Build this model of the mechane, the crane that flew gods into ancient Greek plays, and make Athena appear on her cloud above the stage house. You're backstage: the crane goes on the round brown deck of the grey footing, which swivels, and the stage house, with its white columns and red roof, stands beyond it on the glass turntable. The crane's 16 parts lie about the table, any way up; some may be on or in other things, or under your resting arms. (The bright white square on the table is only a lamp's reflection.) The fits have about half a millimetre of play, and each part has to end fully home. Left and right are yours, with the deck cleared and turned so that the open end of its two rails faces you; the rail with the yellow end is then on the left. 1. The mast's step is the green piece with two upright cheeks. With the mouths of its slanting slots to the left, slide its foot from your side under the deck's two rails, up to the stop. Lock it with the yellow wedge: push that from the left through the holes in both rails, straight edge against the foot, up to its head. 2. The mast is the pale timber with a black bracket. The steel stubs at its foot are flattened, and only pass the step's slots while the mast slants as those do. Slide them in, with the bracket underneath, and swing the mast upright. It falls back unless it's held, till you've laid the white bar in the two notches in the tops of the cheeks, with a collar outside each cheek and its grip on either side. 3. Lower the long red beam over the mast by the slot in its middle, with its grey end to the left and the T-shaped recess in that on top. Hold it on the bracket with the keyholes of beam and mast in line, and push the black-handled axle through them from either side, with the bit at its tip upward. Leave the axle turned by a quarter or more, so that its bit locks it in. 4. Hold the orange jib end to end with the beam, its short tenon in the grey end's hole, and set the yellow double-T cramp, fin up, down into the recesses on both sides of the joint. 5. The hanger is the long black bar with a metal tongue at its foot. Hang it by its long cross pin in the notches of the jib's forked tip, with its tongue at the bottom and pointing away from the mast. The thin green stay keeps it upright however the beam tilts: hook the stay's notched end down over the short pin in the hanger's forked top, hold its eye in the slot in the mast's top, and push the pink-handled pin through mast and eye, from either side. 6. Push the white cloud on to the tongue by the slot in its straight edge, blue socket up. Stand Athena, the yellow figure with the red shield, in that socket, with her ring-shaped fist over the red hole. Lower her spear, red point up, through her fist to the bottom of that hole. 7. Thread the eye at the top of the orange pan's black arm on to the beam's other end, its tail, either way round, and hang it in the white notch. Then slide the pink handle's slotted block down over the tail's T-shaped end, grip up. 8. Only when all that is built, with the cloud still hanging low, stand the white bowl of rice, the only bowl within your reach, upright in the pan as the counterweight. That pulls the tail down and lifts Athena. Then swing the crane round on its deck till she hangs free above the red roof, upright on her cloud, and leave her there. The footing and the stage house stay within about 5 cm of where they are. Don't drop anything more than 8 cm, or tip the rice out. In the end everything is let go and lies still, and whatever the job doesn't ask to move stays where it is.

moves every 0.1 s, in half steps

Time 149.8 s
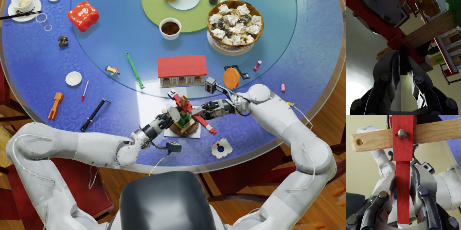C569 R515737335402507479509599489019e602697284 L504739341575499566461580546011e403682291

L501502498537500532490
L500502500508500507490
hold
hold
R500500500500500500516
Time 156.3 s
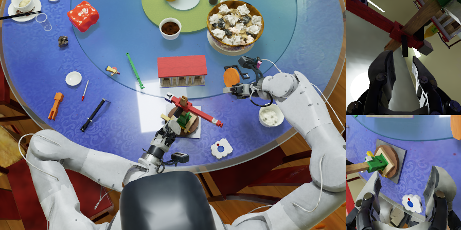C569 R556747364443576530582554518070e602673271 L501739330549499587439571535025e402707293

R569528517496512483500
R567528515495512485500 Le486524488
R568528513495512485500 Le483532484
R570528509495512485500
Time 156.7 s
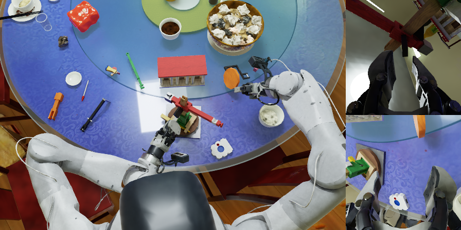C569 R570753366455583532589545509070e602674272 L501739330549499587439571535025e399711291

R568528508495512485500
R569526507495512485500
R571526505496510483500 Le486528486
R571526505496510483500 Le483534482
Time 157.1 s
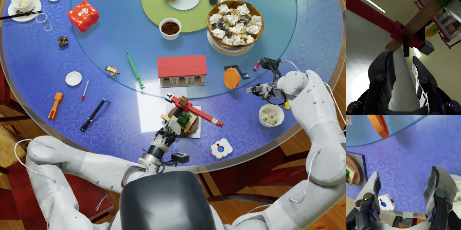C569 R583758367467588532594535501070e601675273 L501739330549499587439571535025e398714290

R570526503495512485500e507514505 L497504501
R571528501495512485500e507516505
R566526501497510486500
R570526498495510485500 Le492520488
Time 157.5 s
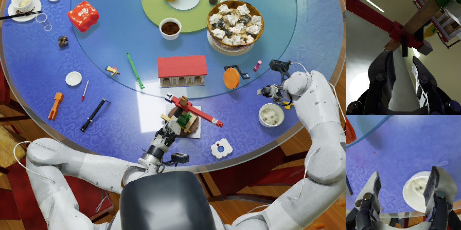C569 R597763367479592532597525493070e602677275 L501739330549499587439571535025e397716288

R572528497495512485500 Le489524485
R570528498496512483500 L497502503
R567528495496510483500
R568528493495510485500
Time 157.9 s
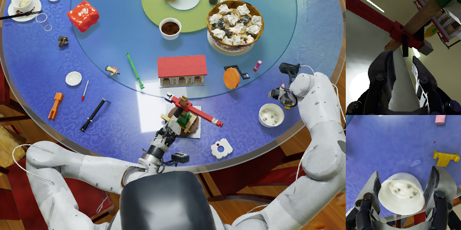C569 R611768367492595530598514485070e601679276 L501739330549499587439571535025e396719287

R563528493495510485500 Le493516491
R542518498497506490500 Le492520488
R533514498499504493500
R536514497499504491500
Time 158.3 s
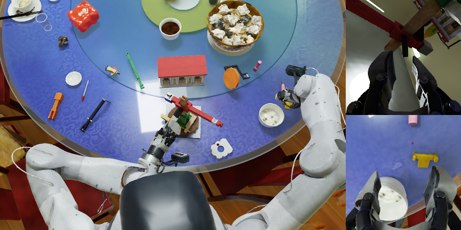C569 R619772366499596528598506480070e601681278 L501739330549499587439571535026e395721285

R534514497499504493500
R528512496498504495500
R523510496498504495500 Le495514491
R519508497498504495500 Le496516490
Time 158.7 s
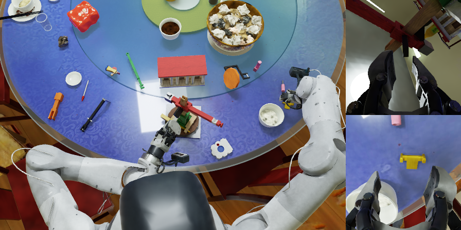C569 R624774365504596527597503477070e601683279 L501739330549499587439571535026e395722285

R515506500
R515506500500502496500
R516506498
R513506499
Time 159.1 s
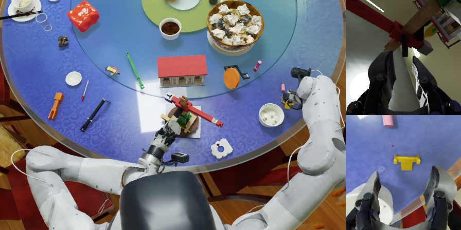C569 R627775365506596526597500476070e601683279 L501739330549499587439571535026e394723284

R511506500499502497500
R509504499
R504502500 Le496510494
Le496510494
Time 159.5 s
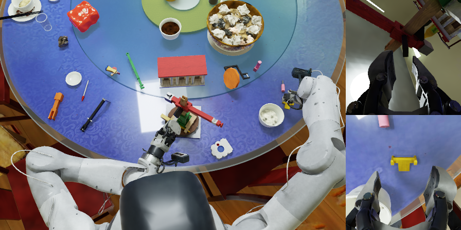C569 R628776365507596526597499475070e601684280 L501739330549499587439571535026e394724284

hold
hold
hold
R502516505
R503528508
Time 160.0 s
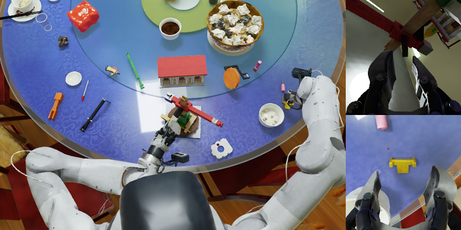C569 R628777365508596526597499475070e601685280 L501739330549499587439571535026e394724283

R500532506502498501500
R500520506
R500516504
R502516505
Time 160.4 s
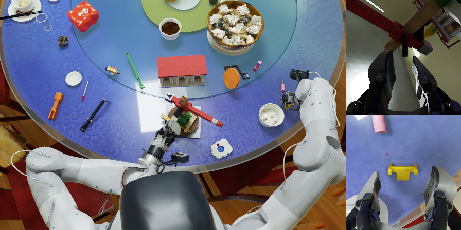C569 R628782366507596526597499476070e600688282 L501739330549499587439571535026e394724283

R500516504
R500512504
R498512504
R498514506
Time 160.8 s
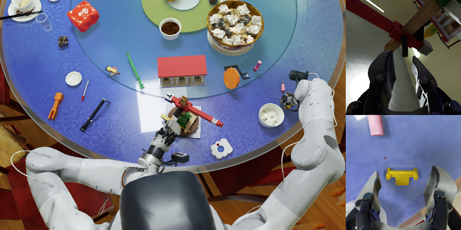C569 R629785367507596526597499476070e600690283 L501739330549499587439571535026e394724283

R498512504
R498506504500500500460
R498500504500500500460
R499498502500500500460
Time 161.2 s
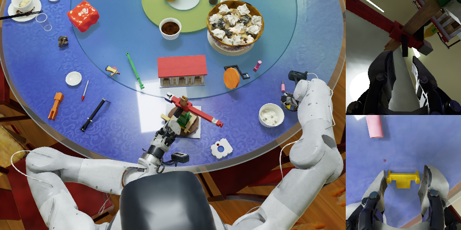C569 R629786367508596526597499476051e600692284 L501739330549499587439571535026e394724283

R499500502502500501460
R497500501501500503460
R498500499499500502460
hold
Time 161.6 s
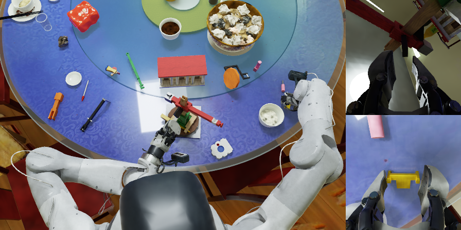C569 R629786368507596526597499476050e600691284 L501739330549499587439571535026e393724283

hold
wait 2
R500478500 L467472508496502500500
R500454500 L433446516492502499500
R501440503 L439460518483504495500
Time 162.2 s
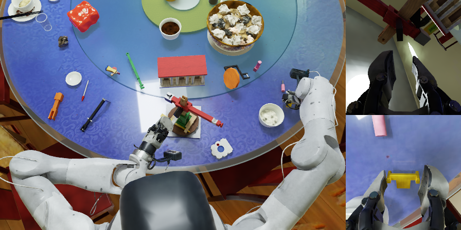C569 R629780367507596526597500476050e600689283 L493735332550505586440574531026e385717278

R502442501 L463500511470508494500
R477446497498502506490 L475510509472508495500
R453450494497506512490 L481506509478506495500
R440450493498506514490 L484510508478506495500
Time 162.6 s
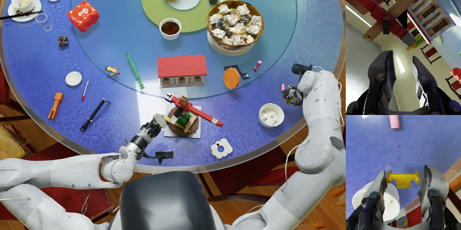C569 R623770366502597524596505472050e600683280 L488738334556521580444581517026e377710271

R441450491498504516490 L484510508477506497500
R440450493496504516490 L480510511479506498500
R442450494497506514490 L480508511480506496500
R440450493498506514490 L480512511478504495500
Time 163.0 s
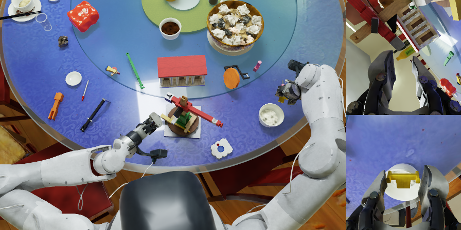C569 R611760364492597522594514468050e599677277 L485742335560534572446584506026e374706266

R441450491498504516490 L482510512478504495500
R441450491496504516490 L483510510477506497500
R441452491496506516490 L486502507478502495500
R441454491496506516490 L490496504478500495500e496500490
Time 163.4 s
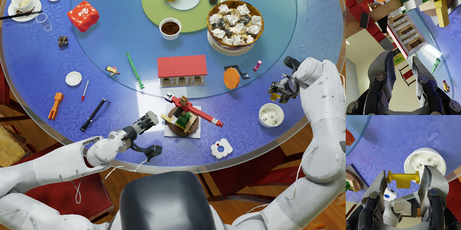C569 R599751362482596519590524463050e599673275 L482744336563544563449586492026e372703263

R441454491496506516490 L494494500476500495500e497502492
R438454492498506516490 L498486495478496491500
R437456489498506516490 L505480489480494492500
R438458488496504516490 L508476486479494494500
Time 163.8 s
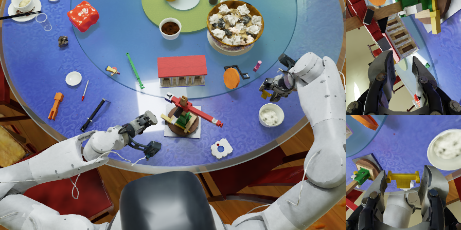C569 R587742360471594517584534457050e598669272 L482743334564552557454585474026e372703262

R437458489496504516490 L513470484480494492500
R437458491496506516490 L516468483482494491500
R435460489496506516490 L516468481481494492500
R436460487498506516490 L516468481480492492500
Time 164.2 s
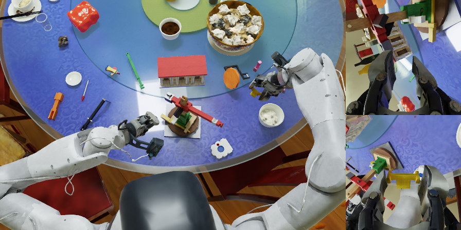C569 R574734358461591516577542452050e597667270 L484738330564557551461582457026e372701264

R436460487498506516490 L516466481481492492500
R438460488495506517490 L516468481481494492500
R437462489495506517490 L516468481481494492500
R437464489496506516490 L516468483480492492500
